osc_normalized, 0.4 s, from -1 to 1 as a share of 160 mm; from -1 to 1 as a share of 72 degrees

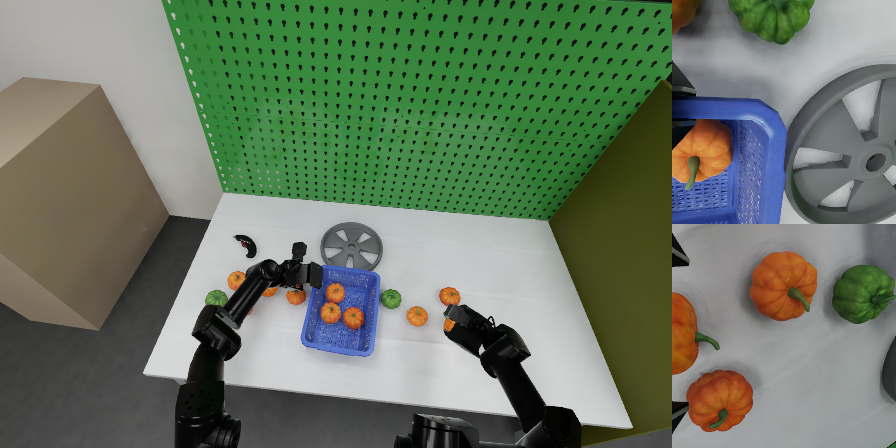R 497 -439 109, 57 25 -78, 77 -48 41, 91. L 597 89 104, 31 -41 -86, -7 -91 41, 16. Camera -78 -29 1280, 64 4 -76, 10 -99 3

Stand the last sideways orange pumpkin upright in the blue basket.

[-0.014, -0.118, -0.033, 0.038, 0.021, -0.059, -0.71, 0.000, 0.000, 0.000, 0.000, 0.000, 0.000, 1.00]
